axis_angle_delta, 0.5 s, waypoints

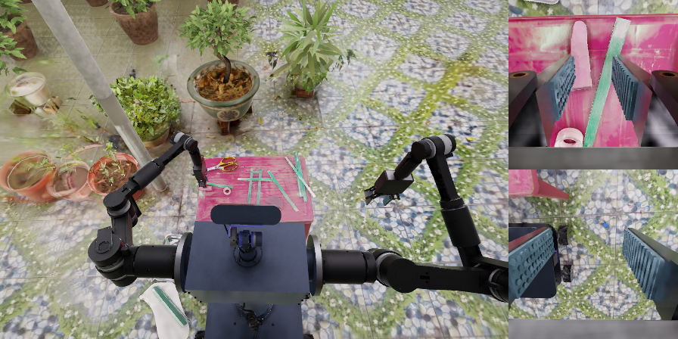R 301 -491 323, 1 3 -100, 0 -100 -3, 62. L 539 281 46, 4 2 -100, 100 4 4, 33. Camera -198 -40 1317, 54 4 -84, 3 -100 -2

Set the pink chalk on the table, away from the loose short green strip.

right gripper: 6.4
left position: -1.3 1.8 -0.6; rotation: -0.22 0.87 0.45 2.2; gripper: 3.2
